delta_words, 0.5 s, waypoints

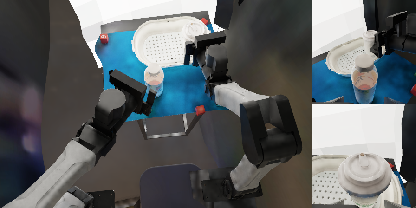R 140 750 456, -21 31 93, 98 2 22, 74. L -49 661 256, 46 37 80, 86 1 -50, 74. Camera 819, -1 95 30, 100 1 0

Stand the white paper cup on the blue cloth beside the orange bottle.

R left 8 down 8 away 32 tipaway 3 tipleft 1 close 5 L left 3 down 14 near 2 tipnear 3 tipleft 2 open 1
